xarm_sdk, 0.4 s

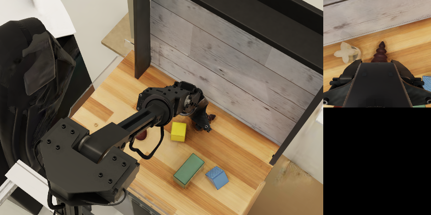R 343 3 59, 34 -9 -94, -27 -96 -1, 45. Camera 14 -150 853, 35 25 -90, 58 -82 0
arm.set_servo_cartesian([342.8, 2.7, 58.8, -179.7, -20.5, -16.0])
arm.set_gripper_position(679)

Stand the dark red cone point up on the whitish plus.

arm.set_servo_cartesian([343.6, 0.4, 60.9, -179.5, -21.2, -16.5])
arm.set_gripper_position(682)
